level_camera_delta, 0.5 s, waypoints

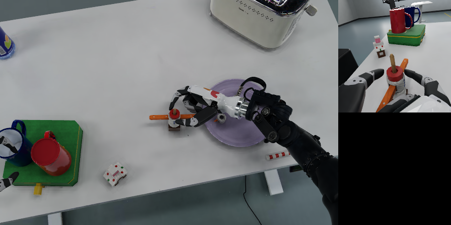R 13 861 339, -89 17 -43, -41 12 90, 34, tips -8 103 205, -9 161 209, -16 119 145, -37 124 145, -55 128 144. L -337 764 188, 62 78 6, 1 -8 100, 44, tips -16 112 185, -12 183 187, 1 134 131, 21 141 129, 39 150 128. Camera 948, 0 93 37, 100 0 0

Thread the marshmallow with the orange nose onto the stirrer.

R535470513503499495511t500498500i500502501m500500500 L500500500500500500506t500501500i500499500
